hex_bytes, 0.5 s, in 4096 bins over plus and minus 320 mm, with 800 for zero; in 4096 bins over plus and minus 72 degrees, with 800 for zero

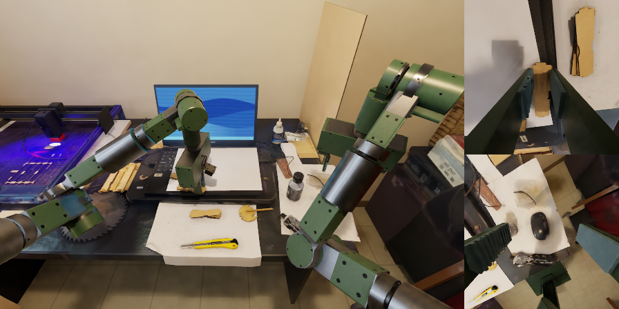R 287 403 410, 14 96 23, 86 0 -50, 86. L -101 506 451, 0 100 -1, -19 -1 -98, 20. Base. Head 0 40. Camera 558, 0 64 77, 100 0 0

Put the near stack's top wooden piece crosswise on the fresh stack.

8008008008008008000007F98007C07FF800805D46800800800800800
